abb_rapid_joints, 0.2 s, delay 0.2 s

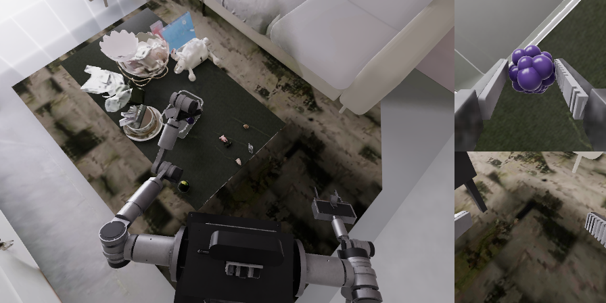R joints 65 -68 -68 -137 27 64 3, 320 -412 115, 79 -3 -61, -2 -100 2, 92. L joints -143 -102 104 -65 -2 105 -42, 606 288 142, 23 -2 -97, 37 -92 11, 38. Camera 60 49 1223, 34 2 -94, 11 -99 2
T_ROB_R: MoveAbsJ [65.3,-68.4,-68.4,-137.5,27.3,63.9,3.2], vmax, fine, tool0;
T_ROB_R: g_MoveTo 92.0;
T_ROB_L: MoveAbsJ [-142.8,-101.8,104.5,-64.6,-1.7,105.0,-41.6], vmax, fine, tool0;
T_ROB_L: g_MoveTo 37.7;

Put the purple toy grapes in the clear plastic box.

T_ROB_L: MoveAbsJ [-146.1,-98.8,102.6,-42.6,-1.7,79.5,-47.8], vmax, fine, tool0;
T_ROB_L: g_MoveTo 0.0;
